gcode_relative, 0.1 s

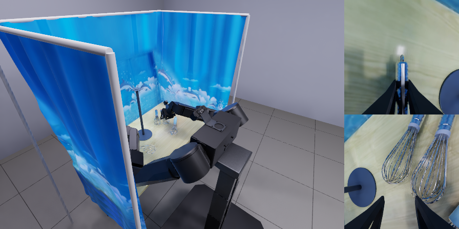R 646 -222 88, 52 18 -83, -30 -87 -38, 45. L 692 136 47, 43 -8 -90, 36 -90 25, 17. Base. Camera -108 569 871, 53 -63 -56, -76 -64 0

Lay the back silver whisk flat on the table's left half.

T1 G91 G1 X10.4 Y-13.0 Z-1.6 A-0.9 B0.2 C-1.7 S45.5
T2 G91 G1 X9.1 Y7.5 Z0.6 A2.1 B1.2 C-0.3 S0.1
